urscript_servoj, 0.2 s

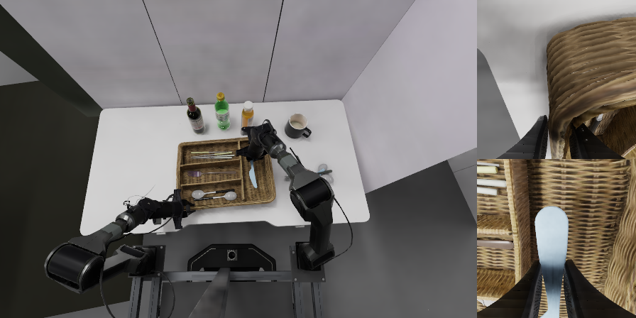R joints 27 120 -92 6 67 17, 367 -105 104, -2 12 -99, 10 -99 -12, 17. L joints -21 81 -19 -68 28 -52, 175 140 68, 15 -52 -84, 99 7 13, 17. Camera 29 -39 1012, 35 -1 -94, -2 -100 1
servoj([0.4667, 2.0910, -1.6103, 0.1027, 1.1715, 0.3020]) # right
rq_move(212) # right
servoj([-0.3747, 1.4068, -0.3394, -1.1809, 0.4907, -0.8995]) # left
rq_move(211) # left

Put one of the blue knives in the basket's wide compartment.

servoj([0.4715, 2.1520, -1.5625, 0.1065, 1.0623, 0.2839]) # right
rq_move(255) # right
rq_move(236) # left
